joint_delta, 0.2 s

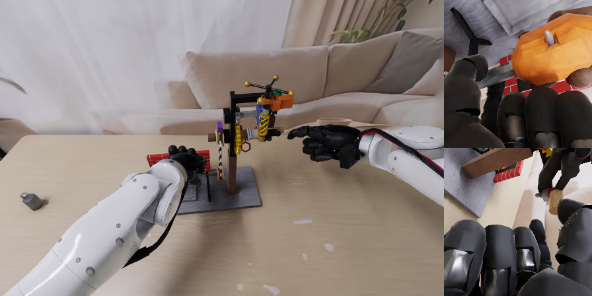R joints -37 -40 20 -63 67 8 23, 596 -192 219, 24 94 23, -59 -5 81, 27, tips -12 -133 201, 7 -167 203, -4 -123 119, -5 -129 104, 21 -117 97. L joints 66 -73 -49 -81 71 17 -28, 561 55 93, 8 -49 -87, 99 16 0, 8, tips -6 148 199, 9 157 185, -4 127 108, 4 136 94, 15 128 80. Camera 161 -10 622, 70 1 -72, 0 -100 -1

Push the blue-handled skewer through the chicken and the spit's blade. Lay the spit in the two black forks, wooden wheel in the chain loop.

R500500500500500500500503t500500500i500500500r500500500l500500500 L501497502511500498508492t499500500i500500500
